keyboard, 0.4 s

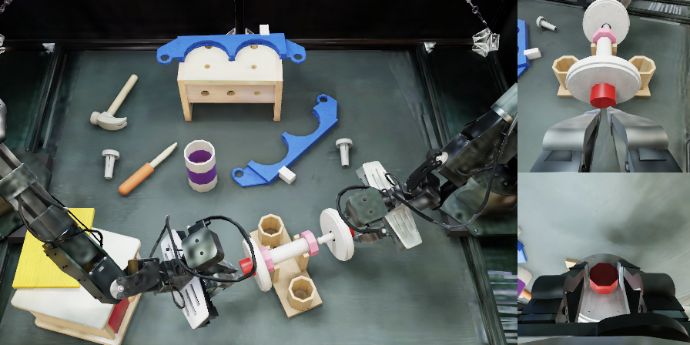R 176 787 402, -54 84 -2, 40 23 -89, 29. L -27 789 318, 75 57 33, 40 0 -92, 6. Camera 857, 2 84 55, 100 -2 0

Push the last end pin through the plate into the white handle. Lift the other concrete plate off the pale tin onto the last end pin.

R> a3 f3 w2 x13 L> x1
